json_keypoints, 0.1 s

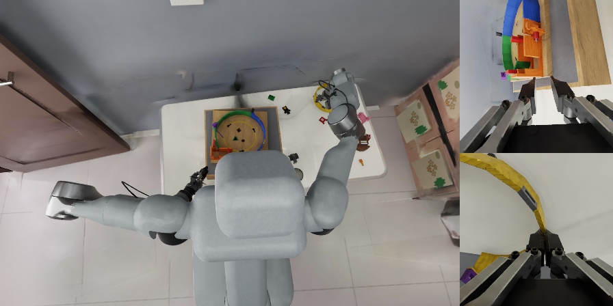R 652 -478 34, 25 7 -97, -29 96 0, 5. L 257 151 141, 75 -48 -46, -52 1 -85, 20. Camera -43 50 1316, 31 -1 -95, -5 -100 0
{"right": {"points": [622.4, -486.8, 150.2, 655.4, -489.9, 34.2, 648.3, -466.1, 34.2]}, "left": {"points": [167.2, 208.6, 196.6, 246.3, 151.6, 123.9, 267.1, 151.1, 157.8]}}

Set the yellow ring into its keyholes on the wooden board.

{"right": {"points": [619.2, -486.1, 158.7, 652.7, -486.6, 43.0, 646.6, -467.5, 42.9]}, "left": {"points": [167.3, 208.7, 196.6, 246.2, 151.8, 123.5, 267.5, 151.2, 158.2]}}
